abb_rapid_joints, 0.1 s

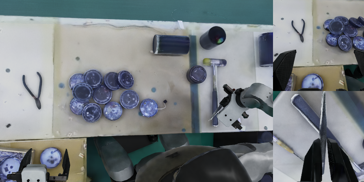R joints 75 -91 -44 -28 -9 -16 50, 90 -273 66, -6 9 -99, 89 46 -1, 8. L joints 22 40 72 -46 -21 72 -81, 161 276 181, 73 -34 -59, -38 -92 7, 82. Camera 212 137 863, 3 -18 -98, -35 -92 16
T_ROB_R: MoveAbsJ [74.7,-90.7,-43.8,-28.1,-8.8,-15.9,50.3], vmax, fine, tool0;
T_ROB_R: g_MoveTo 7.5;
T_ROB_L: MoveAbsJ [22.2,39.9,72.1,-46.4,-20.6,72.1,-80.8], vmax, fine, tool0;
T_ROB_L: g_MoveTo 82.2;

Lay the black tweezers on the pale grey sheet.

T_ROB_R: MoveAbsJ [75.7,-82.4,-44.2,-27.0,4.2,-1.4,52.6], vmax, fine, tool0;
T_ROB_R: g_MoveTo 0.0;
